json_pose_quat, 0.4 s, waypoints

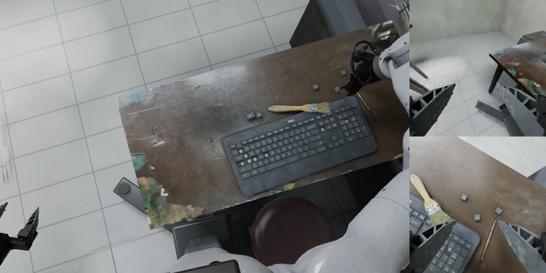R 441 -540 79, 21 15 -97, 59 -81 0, 78. L 244 412 185, 75 -27 -60, -34 -94 1, 78. Camera 142 -29 990, 23 -5 -97, -21 -98 0
{"right": {"position": [0.441, -0.540, 0.079], "rotation": [0.040, -0.942, -0.308, -0.125], "gripper": 0.078}, "left": {"position": [0.244, 0.412, 0.185], "rotation": [0.080, 0.880, -0.151, 0.442], "gripper": 0.078}}

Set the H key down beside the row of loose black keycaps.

{"right": {"position": [0.441, -0.540, 0.073], "rotation": [0.040, -0.941, -0.312, -0.125], "gripper": 0.038}}
